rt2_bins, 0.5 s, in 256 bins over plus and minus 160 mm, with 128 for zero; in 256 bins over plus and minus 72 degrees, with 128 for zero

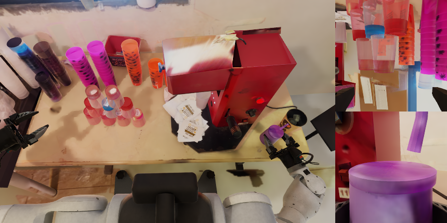R 367 -489 93, 91 40 0, 40 -91 0, 66. L 355 492 290, 70 -69 -19, 71 71 0, 79. Camera 1 -8 1015, 47 1 -88, 0 -100 -1

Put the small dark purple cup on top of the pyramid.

0 129 140 219 129 128 138 78 128 128 128 128 128 128 1
